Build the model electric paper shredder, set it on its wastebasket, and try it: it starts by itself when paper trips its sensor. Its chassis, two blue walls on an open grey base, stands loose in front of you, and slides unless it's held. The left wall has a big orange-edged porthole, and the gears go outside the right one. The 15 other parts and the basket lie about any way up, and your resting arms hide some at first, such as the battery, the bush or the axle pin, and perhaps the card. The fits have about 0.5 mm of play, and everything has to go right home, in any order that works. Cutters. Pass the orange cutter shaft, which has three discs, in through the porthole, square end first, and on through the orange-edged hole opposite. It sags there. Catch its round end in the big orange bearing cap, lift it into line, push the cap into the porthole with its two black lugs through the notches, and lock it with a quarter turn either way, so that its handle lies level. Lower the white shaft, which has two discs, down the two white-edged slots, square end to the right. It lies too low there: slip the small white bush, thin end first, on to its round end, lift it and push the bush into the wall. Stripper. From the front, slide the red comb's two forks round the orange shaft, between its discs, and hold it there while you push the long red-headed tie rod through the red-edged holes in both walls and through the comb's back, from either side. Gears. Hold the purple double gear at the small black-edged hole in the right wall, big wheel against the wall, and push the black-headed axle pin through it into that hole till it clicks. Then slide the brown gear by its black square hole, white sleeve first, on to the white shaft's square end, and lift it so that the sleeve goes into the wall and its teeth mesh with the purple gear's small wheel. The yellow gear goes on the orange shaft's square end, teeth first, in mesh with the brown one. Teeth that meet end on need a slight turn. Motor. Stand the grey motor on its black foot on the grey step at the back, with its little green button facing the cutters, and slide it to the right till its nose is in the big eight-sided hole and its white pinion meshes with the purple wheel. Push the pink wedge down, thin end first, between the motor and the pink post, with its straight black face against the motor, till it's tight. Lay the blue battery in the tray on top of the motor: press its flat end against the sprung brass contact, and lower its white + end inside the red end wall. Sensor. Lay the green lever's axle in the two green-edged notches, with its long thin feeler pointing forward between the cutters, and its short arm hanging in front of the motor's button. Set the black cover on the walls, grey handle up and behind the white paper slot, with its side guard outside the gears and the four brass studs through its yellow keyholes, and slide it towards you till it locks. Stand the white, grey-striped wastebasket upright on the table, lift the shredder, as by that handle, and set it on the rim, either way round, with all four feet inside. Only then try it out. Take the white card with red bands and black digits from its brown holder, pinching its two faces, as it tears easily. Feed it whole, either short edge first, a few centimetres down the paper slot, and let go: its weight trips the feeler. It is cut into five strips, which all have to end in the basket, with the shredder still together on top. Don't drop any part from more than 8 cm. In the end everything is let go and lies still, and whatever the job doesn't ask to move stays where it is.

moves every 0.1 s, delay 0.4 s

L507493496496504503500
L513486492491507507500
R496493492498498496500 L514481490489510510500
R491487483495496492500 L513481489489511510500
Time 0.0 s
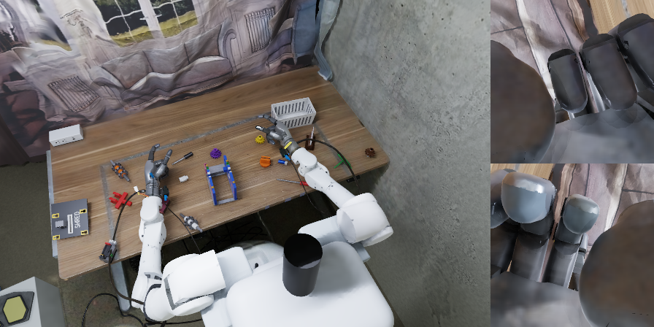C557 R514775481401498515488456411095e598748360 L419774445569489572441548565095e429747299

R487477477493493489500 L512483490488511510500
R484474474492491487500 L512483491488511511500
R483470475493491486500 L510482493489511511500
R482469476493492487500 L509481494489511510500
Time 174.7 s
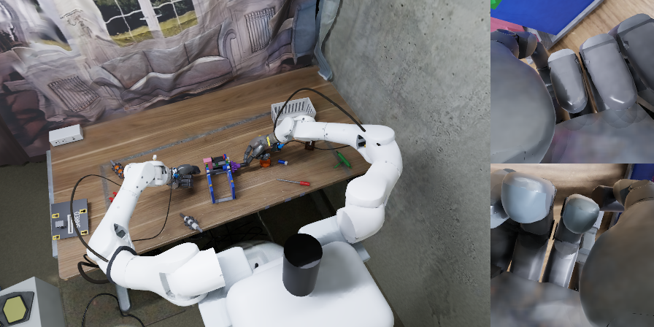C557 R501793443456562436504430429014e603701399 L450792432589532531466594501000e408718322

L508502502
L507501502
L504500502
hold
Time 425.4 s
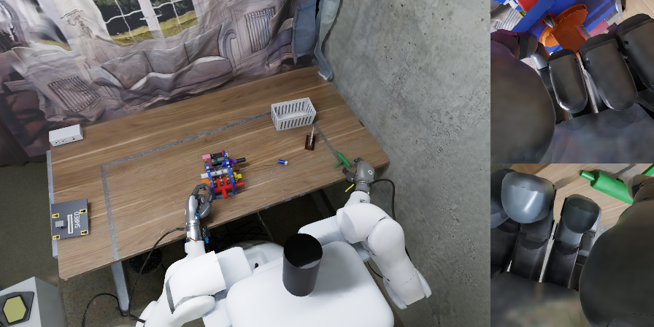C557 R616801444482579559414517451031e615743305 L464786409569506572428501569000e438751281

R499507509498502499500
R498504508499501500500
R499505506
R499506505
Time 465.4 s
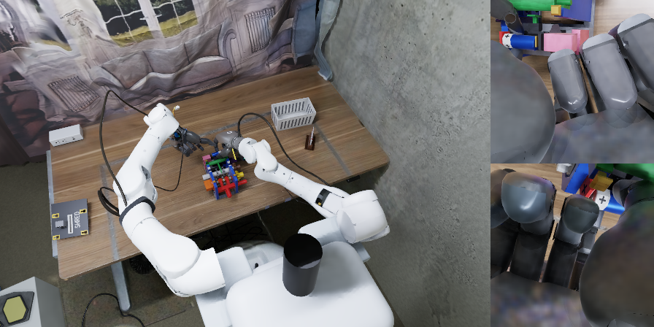C557 R469785451470595495511498401013e576747371 L458771446575556466453582532093e425695356

R501503499
R501503499500500500518
R501502499500500500518
R501502499500500500513
R499503496
R499503496
R499503496
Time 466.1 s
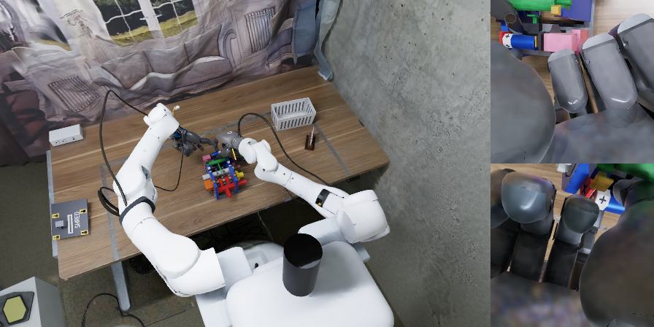C557 R470784451469595496511499401024e576747371 L458771446575556466453582532093e425695356

R499499496
R500495495
R501490496
R501485497
R500488499
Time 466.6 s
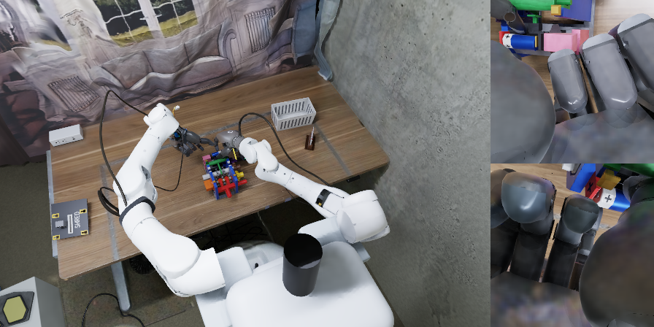C557 R470784451469595496510499401025e577747371 L458771446575556466453582532093e425695356

R498491501
R498495502
R498495502
R498495502
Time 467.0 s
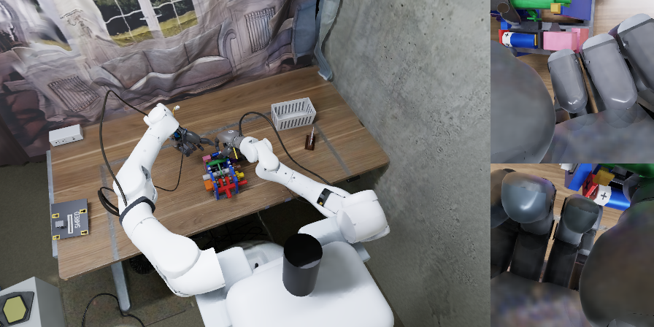C557 R471782449470595494511497401025e577747371 L458771446575556466453582532093e425695356

R498496501
R499497501
R499498500
R499498500
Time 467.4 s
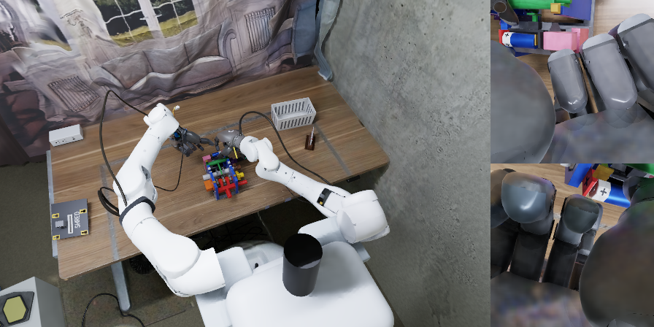C557 R471781450470595494511498401025e577747371 L458771446575556466453582532093e425695356

hold
hold
hold
hold
R496496507496499503473
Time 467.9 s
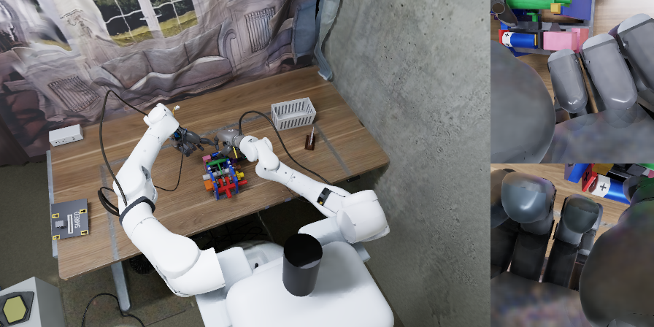C557 R471781450470595495511498401025e577747372 L458771446575556466453582532093e425695356

R493493511493498505473
R496491515494499504495
R497493513494499505500
R496496510493499506500
R498497510493499505500
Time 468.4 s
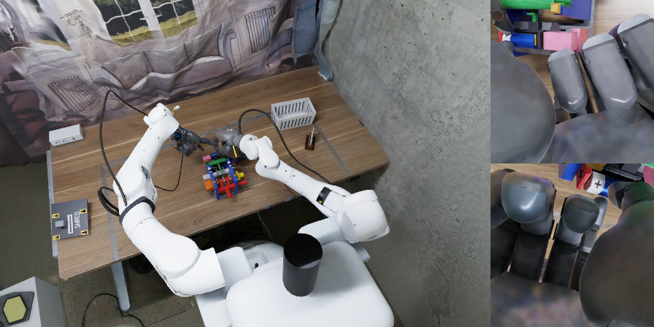C557 R469780451466594489513493401000e576746373 L458771446575556466453582532093e425695356

R499497508495500504500
R500501504497500502500
R501506499
R501508497
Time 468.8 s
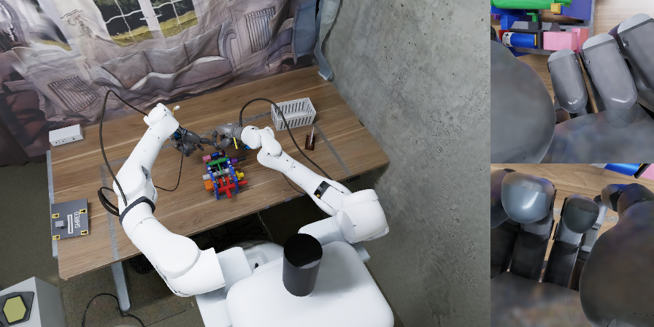C557 R467778455460589480516485402000e574744376 L458771446575556466453582532093e425695356

R501507496
R501505497
R500502498
hold
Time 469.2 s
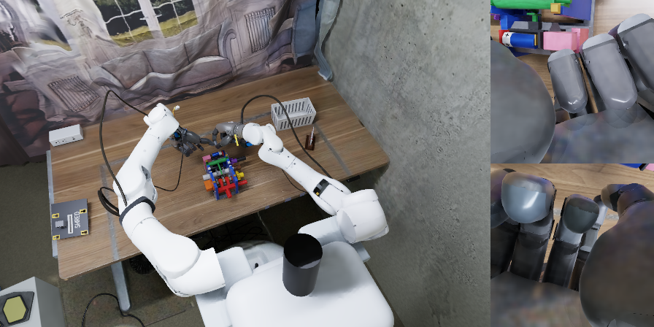C557 R467778456458588478516483403000e574744376 L458771446575556466453582532093e425695356

hold
R500502499499499501500
R501503498
R503505500
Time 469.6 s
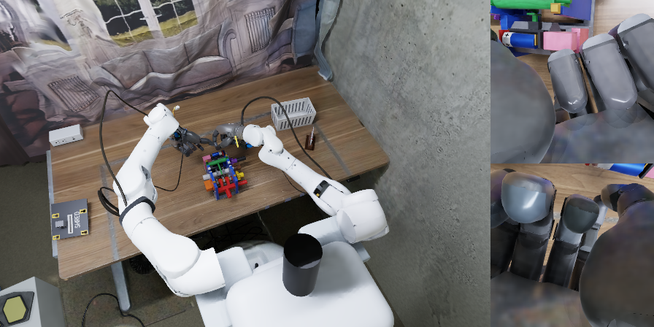C557 R467779455458588478516483403000e574744376 L458771446575556466453582532093e425695356

R502504499
R501503498
R501503498
R500503499
R500503499
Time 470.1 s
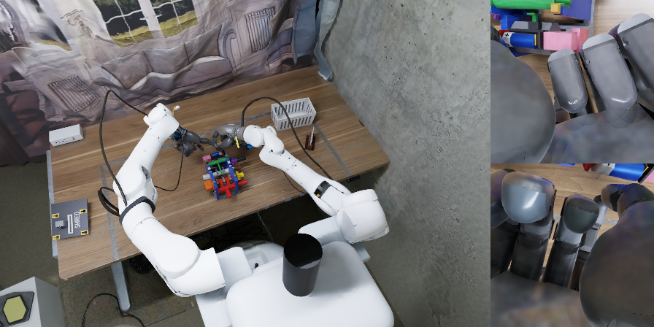C557 R467780454458588477517482403000e575745375 L458771446575556466453582532093e425695356

R501504498
R501504497
R501504498
R501503498
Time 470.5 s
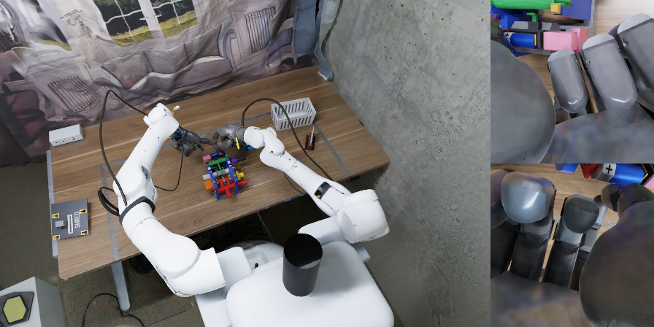C557 R468782454458588477516482403000e575745374 L458771446575556466453582532093e425695356

R501504498
R501504498
R501504498
R501504498
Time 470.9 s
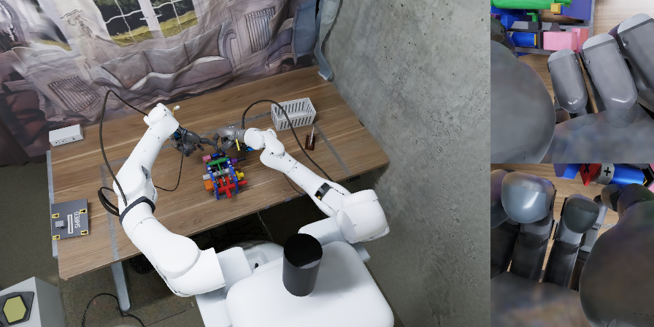C557 R468783453458588477517482403000e575745374 L458771446575556466453582532093e425695356

R501504498
R501504498
R501503498
R501503498
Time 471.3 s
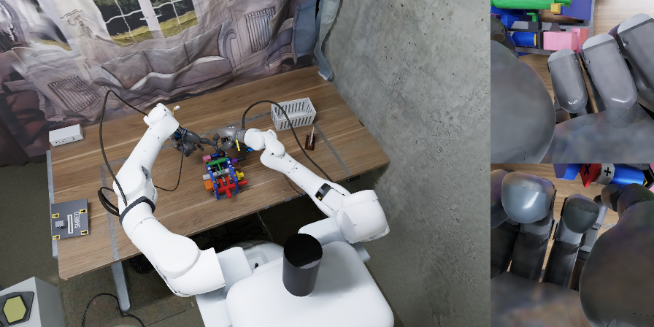C557 R468783453457588477517483403000e575745374 L458771446575556466453582532093e425695356

R501503498
R501503498
R500497502
R498491505
R497485508
R495480511
R495484508
R497491504
R498496501
R498496501
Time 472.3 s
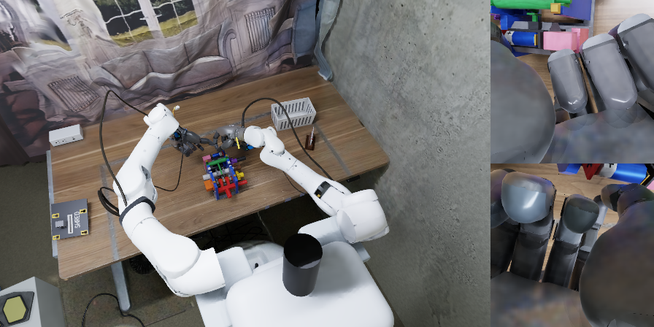C557 R468780455459588476517481403000e575744375 L458771446575556466453582532093e425695356

R498496501
R498496501
R499497501
R499497501
R500498501
hold
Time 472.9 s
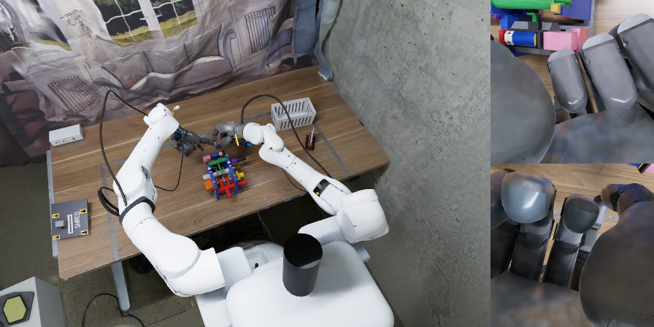C557 R467778456458588476517482403000e574743377 L458771446575556466453582532093e425695356

hold
hold
hold
R503497492502496498500
